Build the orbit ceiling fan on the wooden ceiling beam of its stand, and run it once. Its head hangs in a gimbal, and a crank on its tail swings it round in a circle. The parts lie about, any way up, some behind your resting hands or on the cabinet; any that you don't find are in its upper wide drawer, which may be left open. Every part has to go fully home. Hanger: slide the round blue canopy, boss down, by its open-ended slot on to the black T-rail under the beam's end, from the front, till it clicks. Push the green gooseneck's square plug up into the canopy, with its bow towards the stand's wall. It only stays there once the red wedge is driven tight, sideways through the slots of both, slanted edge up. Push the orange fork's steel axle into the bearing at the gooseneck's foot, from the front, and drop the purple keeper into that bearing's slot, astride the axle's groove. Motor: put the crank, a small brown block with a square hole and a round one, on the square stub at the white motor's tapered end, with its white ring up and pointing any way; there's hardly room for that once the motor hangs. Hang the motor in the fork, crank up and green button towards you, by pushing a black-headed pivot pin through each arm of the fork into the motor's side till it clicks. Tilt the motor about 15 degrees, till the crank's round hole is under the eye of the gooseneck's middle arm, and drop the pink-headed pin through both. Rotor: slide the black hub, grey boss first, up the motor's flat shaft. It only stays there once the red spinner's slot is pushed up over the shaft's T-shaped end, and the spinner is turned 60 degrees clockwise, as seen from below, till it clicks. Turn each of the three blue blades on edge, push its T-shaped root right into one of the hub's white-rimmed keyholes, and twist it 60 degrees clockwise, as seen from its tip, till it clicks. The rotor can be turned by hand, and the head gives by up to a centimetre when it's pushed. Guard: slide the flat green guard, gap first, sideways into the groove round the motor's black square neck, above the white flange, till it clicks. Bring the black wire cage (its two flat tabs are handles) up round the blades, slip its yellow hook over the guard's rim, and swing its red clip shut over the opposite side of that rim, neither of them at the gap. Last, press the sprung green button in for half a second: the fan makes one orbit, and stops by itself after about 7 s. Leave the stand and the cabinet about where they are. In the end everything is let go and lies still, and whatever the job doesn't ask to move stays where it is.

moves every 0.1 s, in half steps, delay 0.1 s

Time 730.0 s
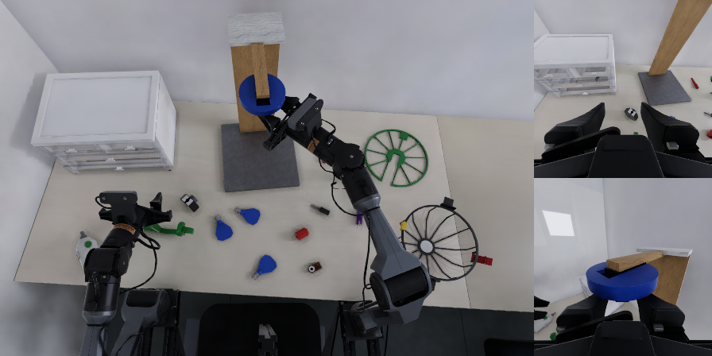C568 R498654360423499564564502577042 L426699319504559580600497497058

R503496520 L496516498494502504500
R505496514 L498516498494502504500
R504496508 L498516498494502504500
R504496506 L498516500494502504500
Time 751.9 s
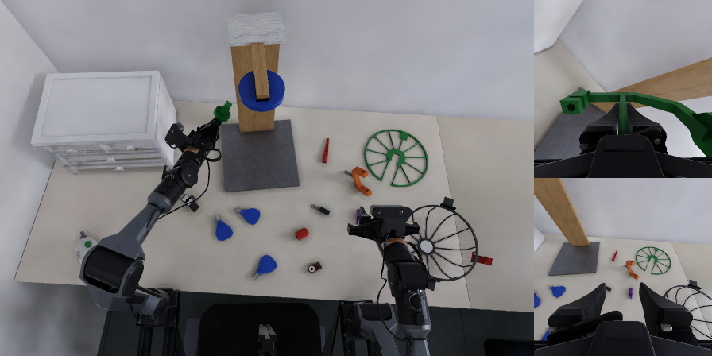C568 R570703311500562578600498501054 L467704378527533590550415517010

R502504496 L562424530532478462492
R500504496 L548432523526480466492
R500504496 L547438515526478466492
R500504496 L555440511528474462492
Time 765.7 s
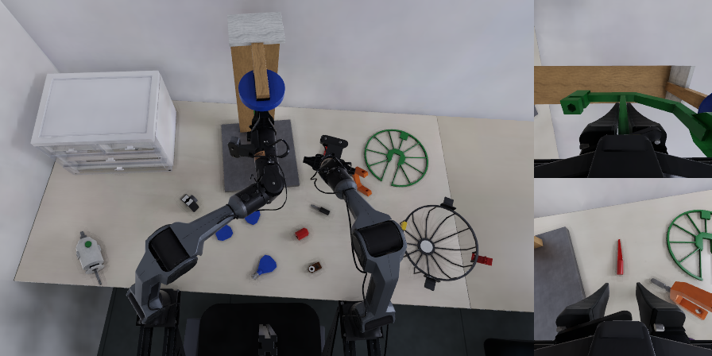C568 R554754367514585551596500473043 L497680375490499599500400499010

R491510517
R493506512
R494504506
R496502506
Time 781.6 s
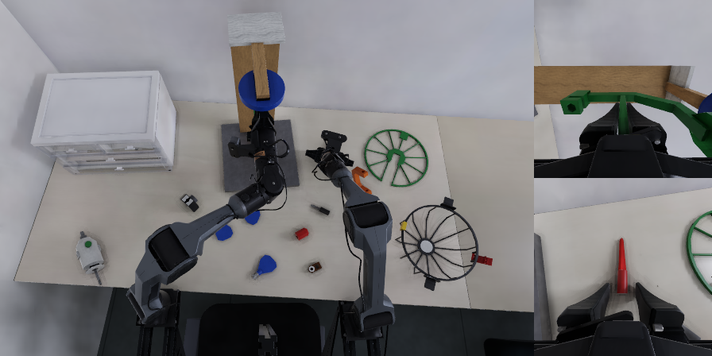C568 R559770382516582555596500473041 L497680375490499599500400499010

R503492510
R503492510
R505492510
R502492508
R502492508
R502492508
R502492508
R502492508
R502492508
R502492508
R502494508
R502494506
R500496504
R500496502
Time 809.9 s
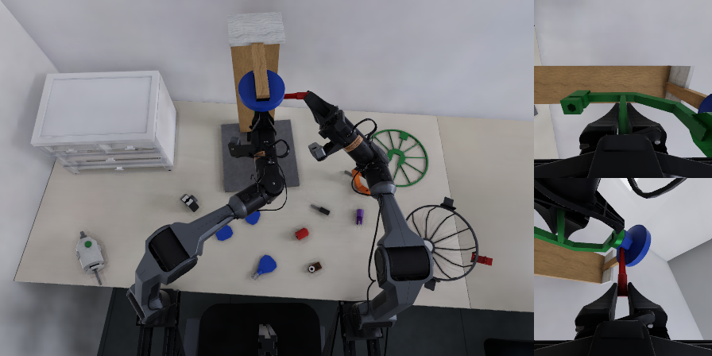C568 R523654363426454549506423437016 L497680375490499599500400499010

R482498493
R482498493
R482498493
R482498493
R482498493
R484498495
R484498495
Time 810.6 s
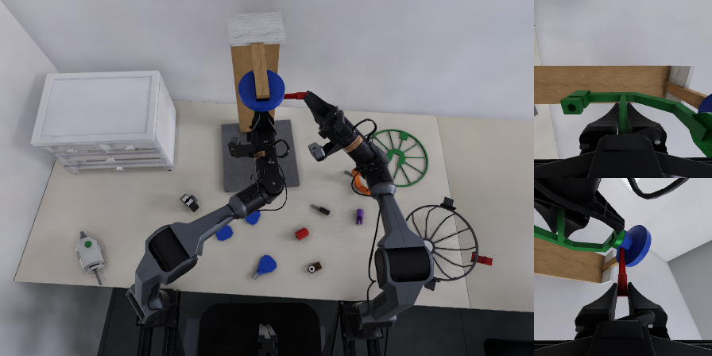C568 R523654363426454550504423436016 L497680375490499599500400499010

R484500495
R484500495
R484500495
R486500495
R484500495
R484500495
R484500495
R486500495
R490496497504496496490
R494492500505496492490
R498490502507496488490
R500488502507494486490
R504488504505494486490
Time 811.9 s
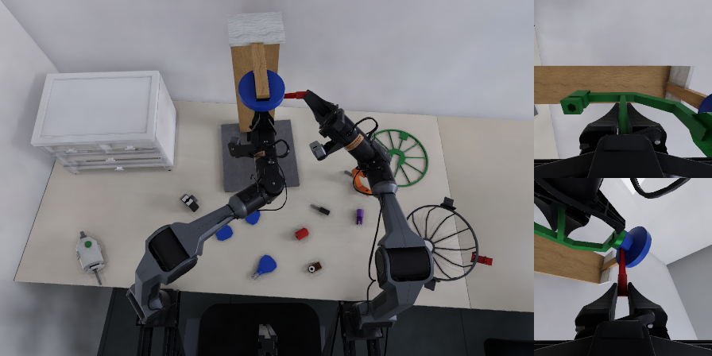C568 R522652363424457548501425434016 L497680375490499599500400499010

R510490505505494488490
R512490505505496490490
R512492503505496492490
R506494502506496494490
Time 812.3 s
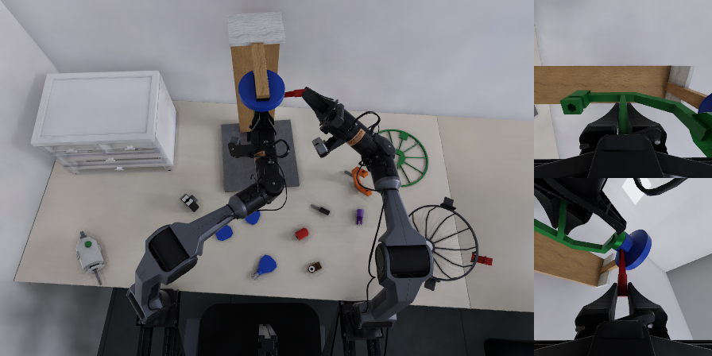C568 R521651363420461545497427432016 L497680375490499599500400499010

R502496500506496498490
hold
R502500500
R498500498
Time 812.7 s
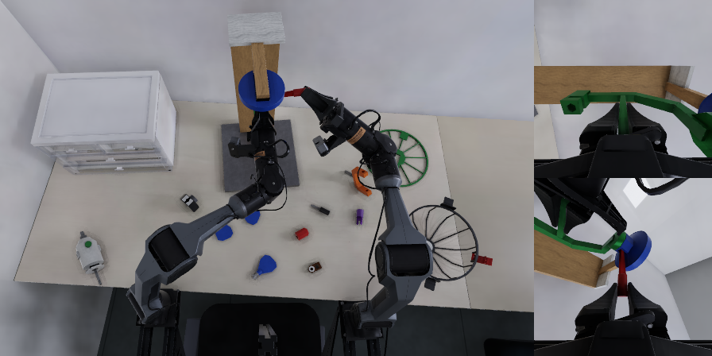C568 R521651363419462544497428431016 L497680375490499599500400499010

R494502498504498504490
R492502499502496504490
R496502498
hold
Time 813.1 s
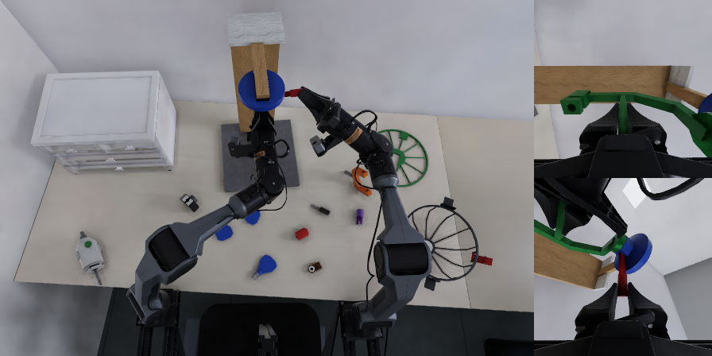C568 R519651363419461543497429429016 L497680375490499599500400499010

R506500500
R506500500
R506500500
R506500500
R506500500
R506500500
R506500498
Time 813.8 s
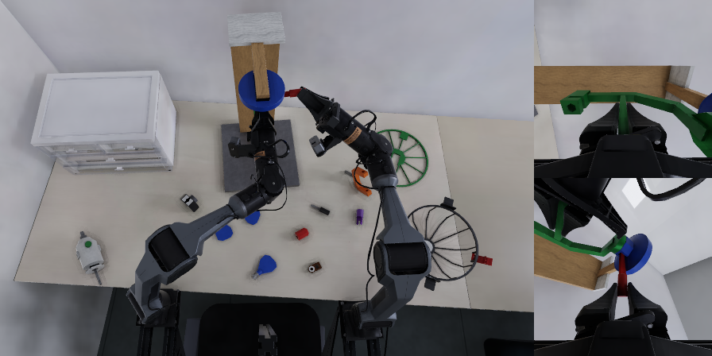C568 R519651363419460543498429429016 L497680375490499599500400499010

R504500498
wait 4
R498500498500500504490
R494504498500500508490
R490504497501500510490
R486504499500500508490
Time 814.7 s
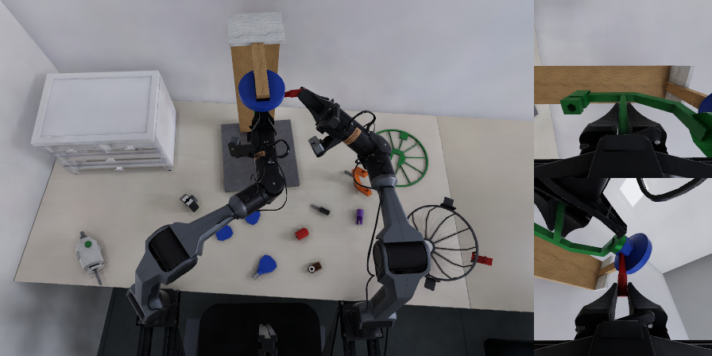C568 R519652363420457542501429430016 L497680375490499599500400499010

R482504497500500508490
R480504497500500506490
R480504495500500506490
R478506495500500506490
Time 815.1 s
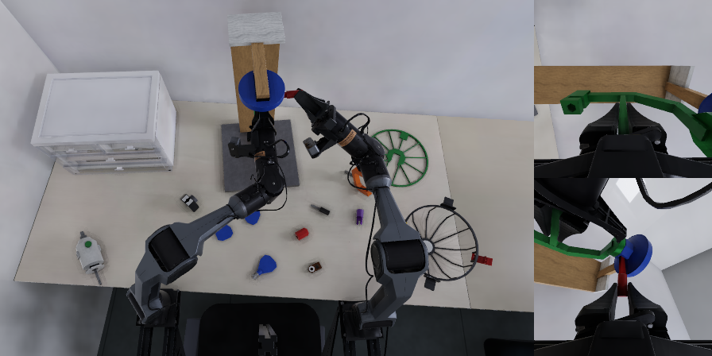C568 R517652363422455542503429430016 L497680375490499599500400499010

R474506494
R471506492500500506490
R471506492
R471506492
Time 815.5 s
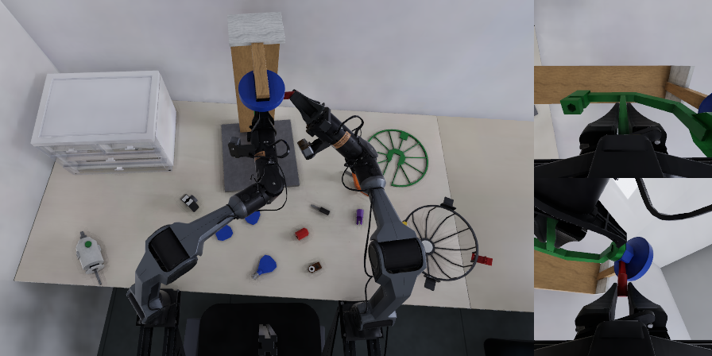C568 R515653363424452543506429430016 L497680375490499599500400499010

R475504492500498500490
R473504492
R469504490500496500490
R471504490
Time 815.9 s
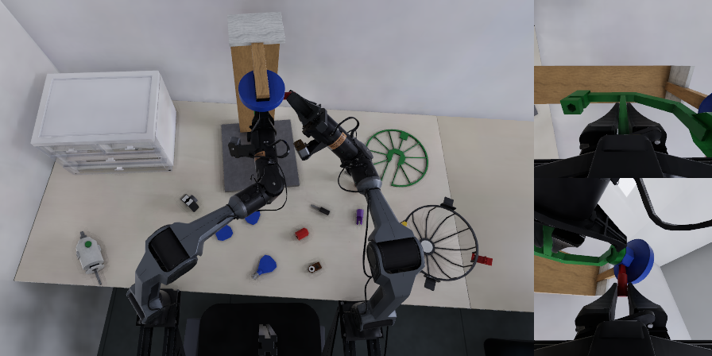C568 R513653363425450543507429430016 L497680375490499599500400499010

R475504490
R477504489
R477504489
R477504489
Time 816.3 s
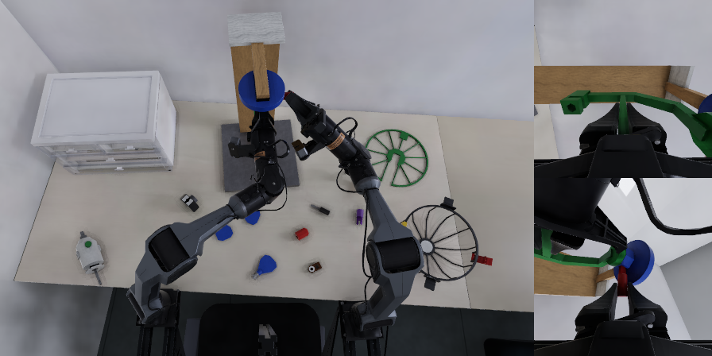C568 R512653363425450543507429430016 L497680375490499599500400499010

R477504489
R479504491
R479504491
R479504491
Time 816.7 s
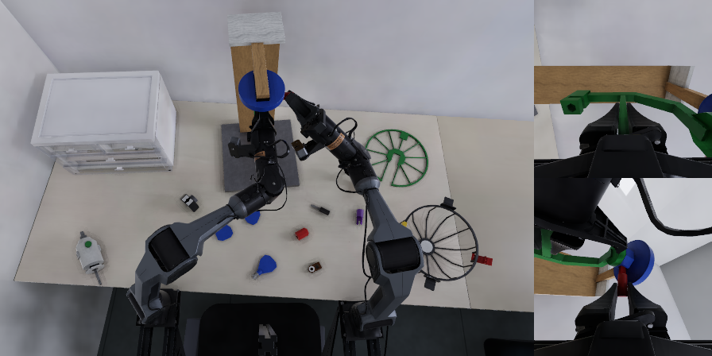C568 R512653363425450543507429430016 L497680375490499599500400499010

R479504491
R479504491
R479504491
R479504491
R479504491
R479504491
R479504491
R479506487
R479506481
R479504483500494496490
R477504487500490494490
R479502487500490494490
R479502485500490494490
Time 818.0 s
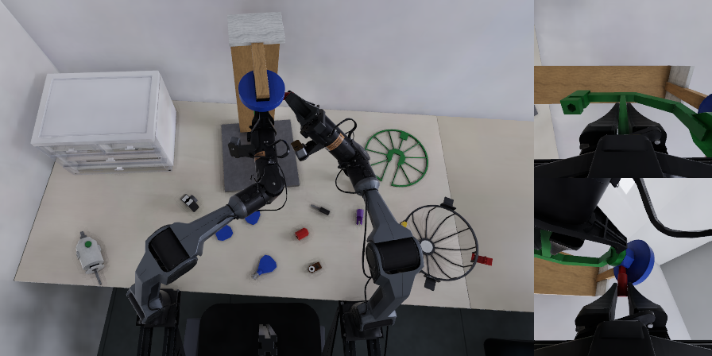C568 R512653363425450544507429430016 L497680375490499599500400499010

R479502485500492496490
R479502485502492496490
R479502485502492496490
R479502485502492496490
R479502485502492496490
R479502485502492496490
R479502487502492496490
R479502487502492496490
R479502485502492496490
R479502487502492496490
R479502487502492496490
R475502484502490496490
R471504480500490496490
R467504478500490496490
R467504478500490496490
R467504478500490496490
R467504478500490496490
R467504478500490496490
R469504478500490496490
R467504478500490496490
R467504478502490496490
R469504478502490496490
R469504478500490496490
R467504478500490496490
R467504478502490496490
R467504478502490496490
R467504478500490496490
R479502485500492496490 L500502500
R492502495500496498490 L500504500
R500500500500498500490 L500504500500500500516
R510500505500500500490 L500504500500500500516
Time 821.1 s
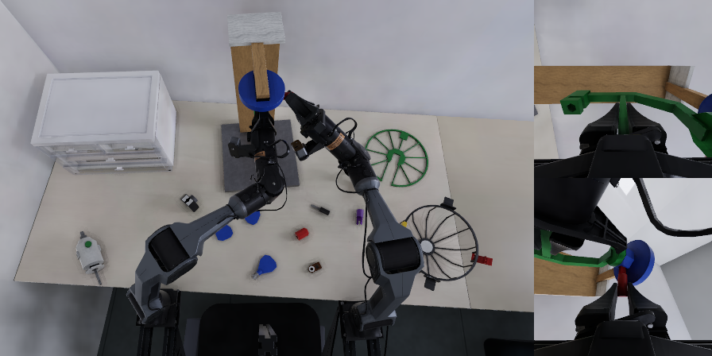C568 R512653363425450544507429430016 L497679375490499599500400499011

R508500503500500500514 L500504500500500500511
R508500503500500500510 L500508500
R508500503500500500506 L500508500
R523498517498506502500 L500508500
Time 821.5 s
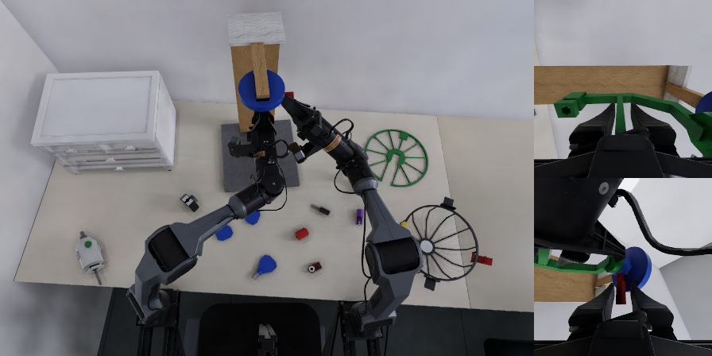C568 R509654360423451540509429430025 L497679374490498599500400498024

R532498524498510502500 L500508500
R534498524498512502500 L500508500
R534498524498512502500 L503508488
R534498526498512502500 L506508476
R548502525494512500500 L505510458
R558504522490512501500 L510510441
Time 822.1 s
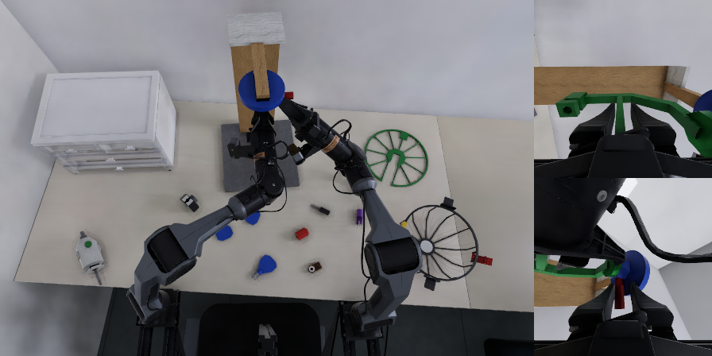C568 R508654359422451539510429431025 L496679373490497599500400497024

R573508519482512499500 L524512432498508498500
R585508517478512499500 L534512428498514496500
R593512514472512498500 L552512431496526496500
R595516514468514498500 L564508434496532494500
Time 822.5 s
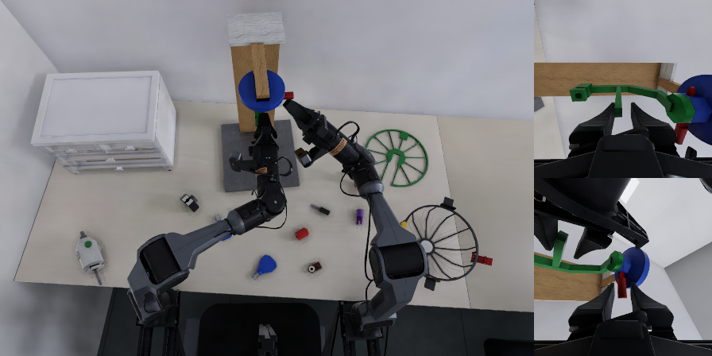C568 R515657359421457543510422439025 L500678361496497600499400497025

R583516515472514498500 L559510450496530496500
R584526523472520496518 L565510446496534496500
R588538529472524494518 L568516442494538498500
R584540533474524494509 L563524446492534499500
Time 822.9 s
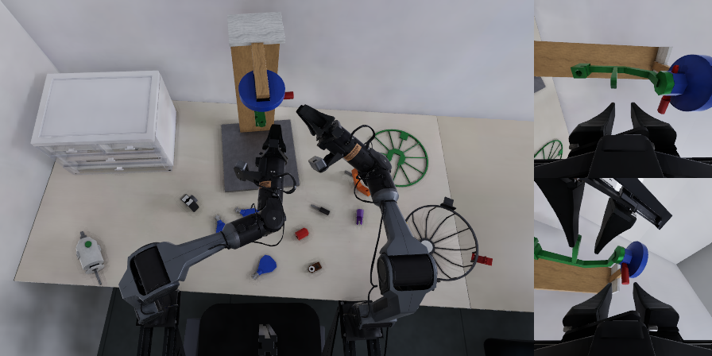C568 R522661358420466550506413451041 L509675352513497599495400497025

R587550539474528494500 L557526446492534500500
R589558541475530492500 L549528447492532502500
R593566544475532490500 L547528443492534502500
R595570542475534490500 L539522449492532504500
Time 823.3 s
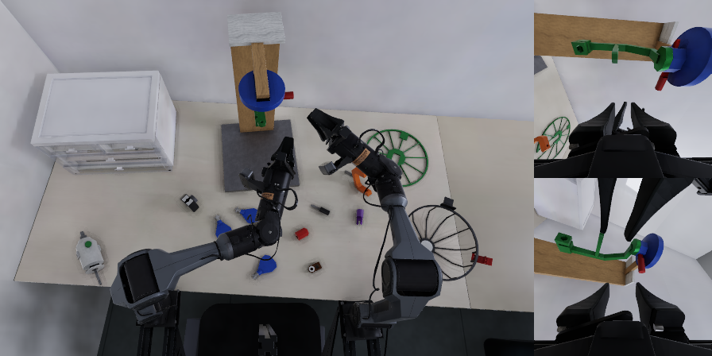C568 R529669360422476558499408461042 L515676345528498596494400499025

R594572536475534490500 L531520456495530508500
R596572534475534490500 L526518462497528510500
R584550529481530491500 L520520471497520508500
R586550523483530491500 L513516479499518508500
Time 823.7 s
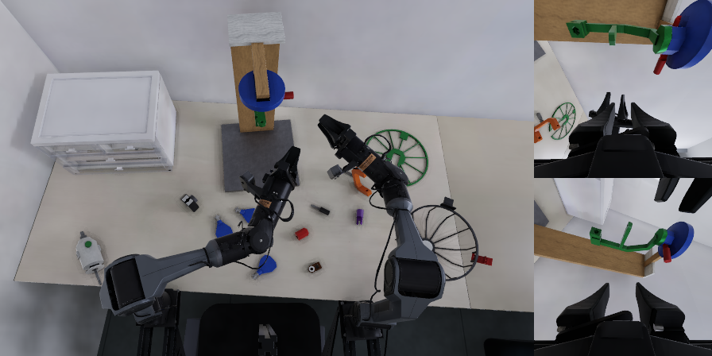C568 R537683363428491569488404476042 L518674338543498590497400499025

R589556518481530491500 L505512484501518512500
R597568518479532489500 L501510486501520514500
R587554519483530491500 L500514492501516512500
R587552513483530491500 L492510499503514514500
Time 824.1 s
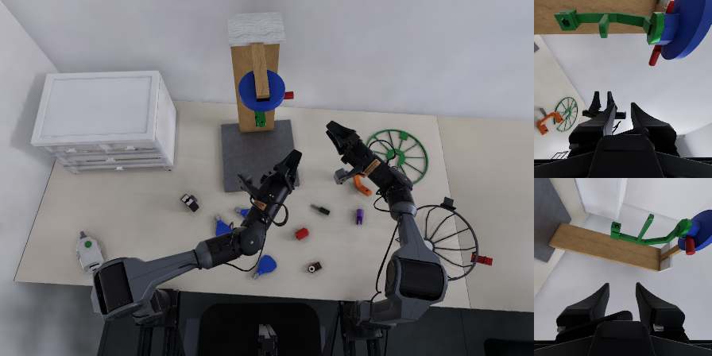C568 R544691364433501574483403485042 L518672335550497586500400496025

R591558508481530489500 L486506503505514516500
R599568506479532487500 L482502505507516518500
R589552506483528491500 L488506503505512516500
R588552500483528491500 L480508505505510518500
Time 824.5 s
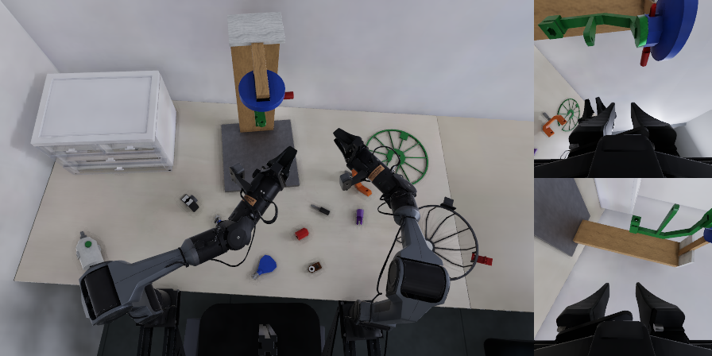C568 R551701363439512578476403497042 L515668336557495582507401489025

R592558496481528491500 L473508510507508522500
R598568492477532489500 L463508514510508525500
R588552495483528491500 L473510512507508522500
R586552491483528491500 L470520508505506524500
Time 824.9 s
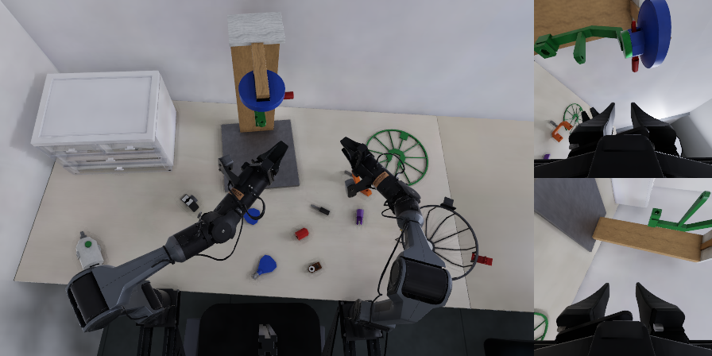C568 R559712361447525581471405510042 L508664338561494579517404479025

R589556484481528491500 L466526506504504526500
R595566478479530489500 L458530507504502528500
R585552483483528491500 L468528506501502524500
R585550479483528489500 L466532506502500526500
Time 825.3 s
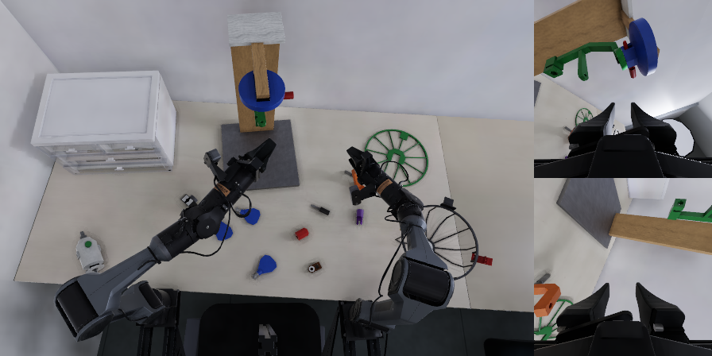C568 R566722357454535581468408522042 L501664339562497578528408474025

R586554473481528489500 L460538506500500528500
R592562466479528487500 L454540507502498532500
R582550473481526489500 L464538504500500526500
R580550467481526489500 L464540502498498526500
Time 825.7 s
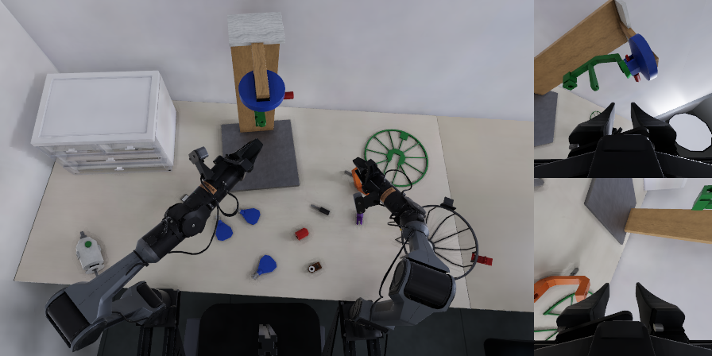C568 R571730353460544580466412532042 L494666339562502579540413470025

R582554461481526489500 L458542501498498526500
R585562453477528489500 L452544501498498530500
R576548461483526491500 L464540502498498524500
R563526476490520493500 L456546497498498530500
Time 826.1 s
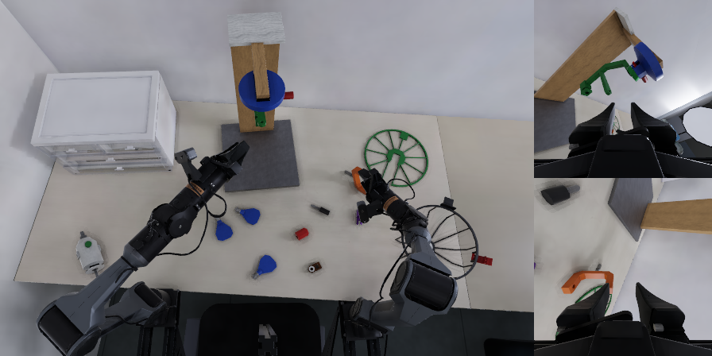C568 R577738347467554577465417543042 L486668339560508580553421469025

R552508491496516494500 L441552492498498536500
R546502495500516496500 L449548493496500532500
R546500497500516496500 L447552489496500534500
R546498499500516496500 L443556486494500534500
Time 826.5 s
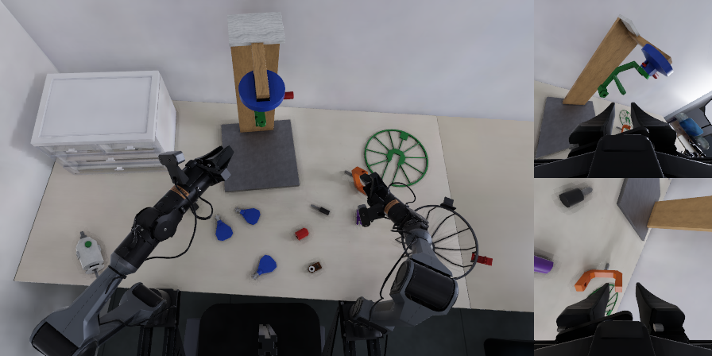C568 R579741345469557576464419546042 L475672338555517581569435467025

R546498499500516496500 L451552487494500528500
R546498499500516496500 L449554485492498529500
R546498497500516496500 L443560484490496531500
R544498499500516496500 L447556483488494529500
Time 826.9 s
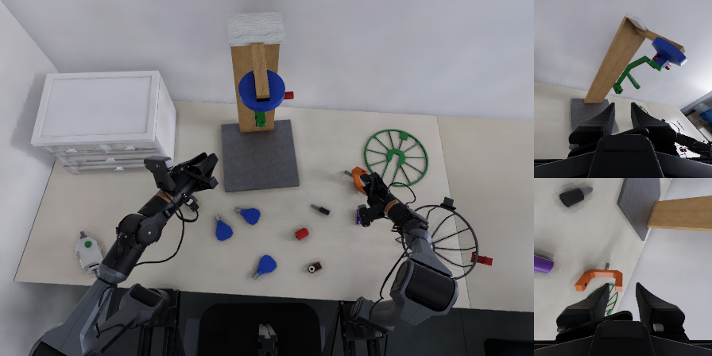C568 R579741345469557576464419546042 L465678335550526583580449468025

R544498499500516496500 L443560482488492531500
R546500497500516496500 L437562480486490531500
R544498499500516498500 L439560482484490527500
R544498499500516498500 L438560478482490525500
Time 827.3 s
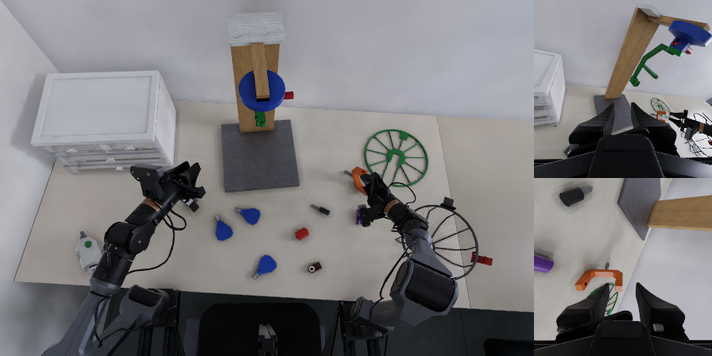C568 R579741345469557576464419546042 L455683332541535584589464473025

R544498497500516498500 L436562474482488527500
R544498497500516498500 L440562474484490527500
R544500497500516498500 L438560472482488525500
R544500497500516498500 L436558470481486523500
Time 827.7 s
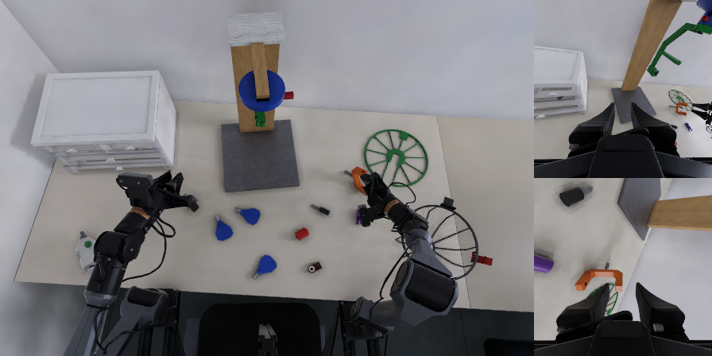C568 R579741345469557576464419546042 L442690328526547584596479482025

R544498499500516498500 L440556472481486523500
R544498499500516496500 L461546480485492515500
R544498497500516498500 L469540482485492511500
R544498497500516498500 L475536482487494509500
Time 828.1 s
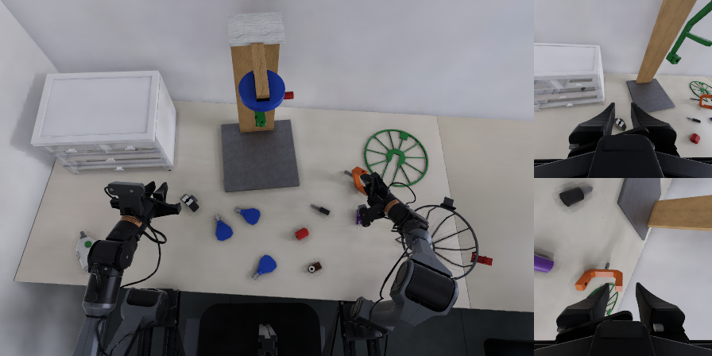C568 R579741345469557576464419546042 L433695324514553583599491489025

R542498499500516498500 L475536482486492507500
R542498499500516498500 L479534483486494505500
R544498497500516498500 L483532487486494503500
R544498499500516498500 L487530489488496501500
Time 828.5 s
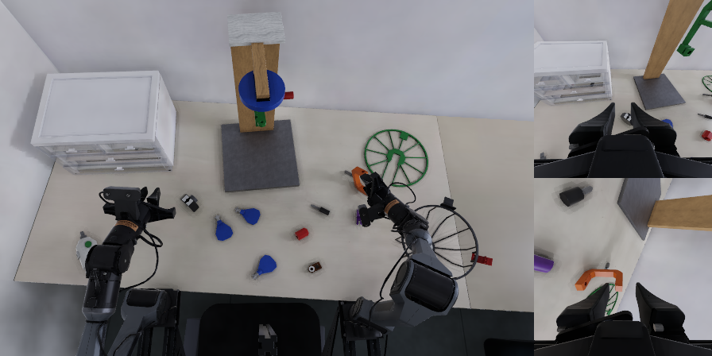C568 R579741345469557576464419546042 L428697321508557582600496493025

R542498499500516498500 L491528491490496501500
R544498499500516498500 L491528491490496501500
R544498499500516498500 L491528491490496501500
R542498497500516498500 L493526490490496499500
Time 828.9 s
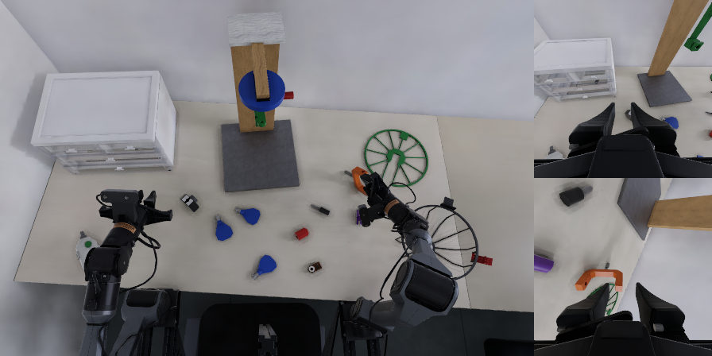C568 R579741345469557576464419546042 L426698320504558581600500495025

R542498497500516498500 L498524494490498497500
R544500499500516498500 L502522498492498497500
R544500499500516498500 L506520500492500495500
R542500497500514498500 L508520500494500494500
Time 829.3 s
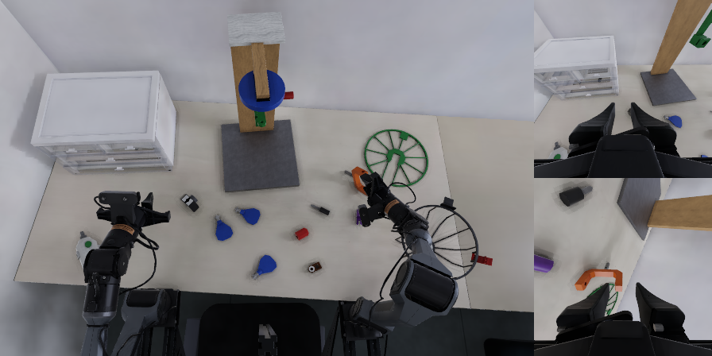C568 R579741345469557576464419546042 L424699319501559581600502497025

R542500497500514498500 L508518500494500494500
R544498499500516498500 L510518499494500492500
R542500499500516498500 L510518499494500492500
R542500497500514498500 L510518499494500492500
R542500497500514498500 L510518499494500492500
R542500499500514498500 L510518499494500492500
R542500499500514498500 L510520499494500492500
R542500499500514498500 L508516500494500494500
R542500497500514498500 L506510500496500494500
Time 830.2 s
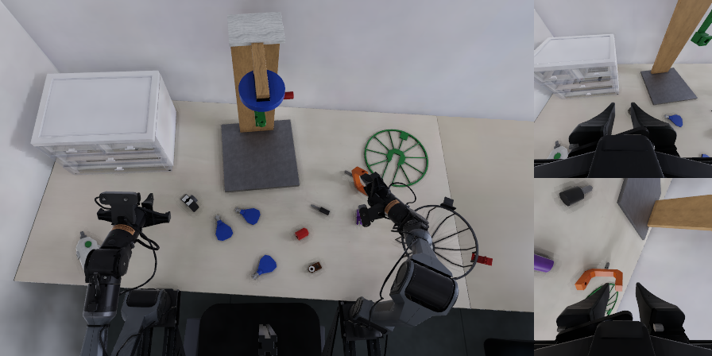C568 R579741345469557576464419546042 L424700319502560580600502497025

R542500499500514498500 L506506500
R534500500500512498500 L504506500
R528500500500512498500 L504506500
R528500500500510498500 L504504500
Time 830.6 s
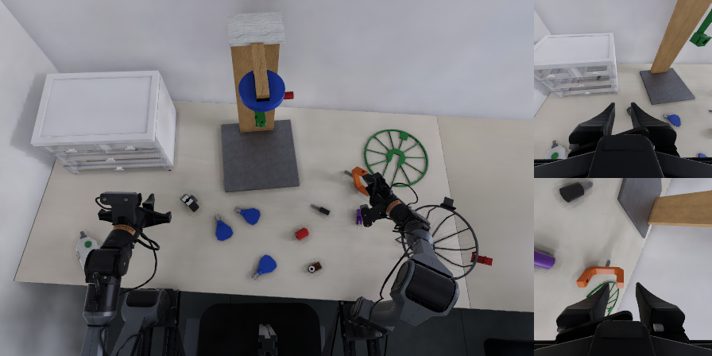C568 R581741345471557577465419547042 L425700318503560580600500497025

R528500498500510498500 L504506500
R528500498500510498500 L502504500
R528500498500510498500 L502504500
R528500498500510498500 L502506500
R528500498500510498500 L504504500
R522500499500508498500 L504504500
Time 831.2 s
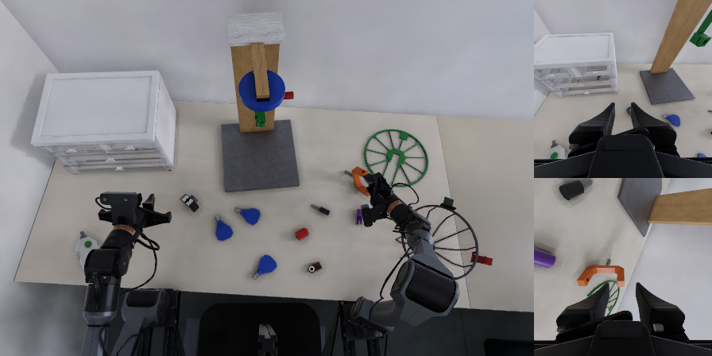C568 R583741345472557577466419548042 L425700318503560580600500497025

R514500501500506498500 L502504500
R508500500 L502504500
L502504500
L504504500
